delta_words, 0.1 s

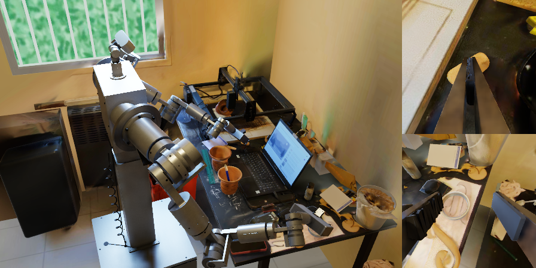R 539 1212 1084, 63 62 47, 60 0 -80, 60. L 284 1338 1868, 53 76 37, 58 0 -82, 0. Camera 1356, 0 56 83, 100 0 0

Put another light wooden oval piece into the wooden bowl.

R right 0 tipaway 0 open 1 L left 12 down 1 near 18 ccw 2
